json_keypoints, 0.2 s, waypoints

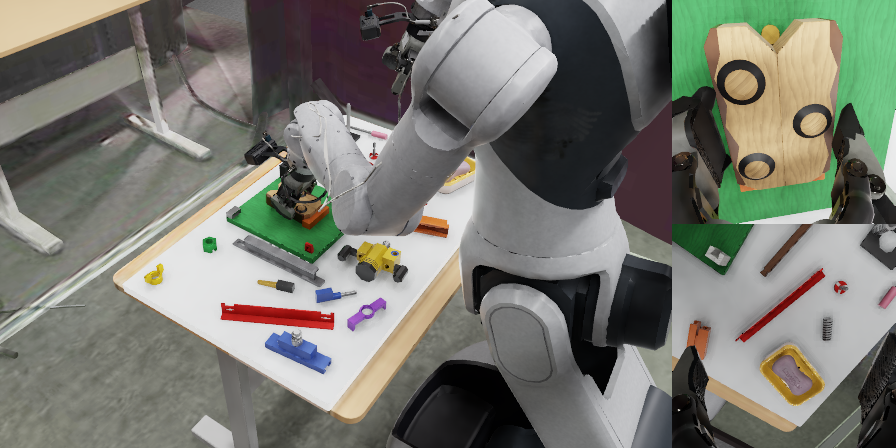R 369 -237 263, 35 24 -91, 57 -82 0, 109. L 468 -9 43, 35 -15 -92, -7 -99 14, 74. Camera -219 846 883, 43 -64 -64, -83 -56 0
{"right": {"points": [327.8, -265.2, 371.7, 332.6, -183.3, 262.9, 405.8, -289.7, 262.7]}, "left": {"points": [426.0, 8.9, 153.6, 464.7, -55.7, 49.0, 471.2, 37.0, 36.2]}}

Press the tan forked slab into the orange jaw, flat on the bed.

{"right": {"points": [327.6, -265.2, 371.6, 332.7, -183.5, 262.8, 405.8, -289.6, 262.8]}, "left": {"points": [423.6, 8.7, 151.3, 462.3, -35.8, 43.5, 465.9, 16.8, 36.2]}}
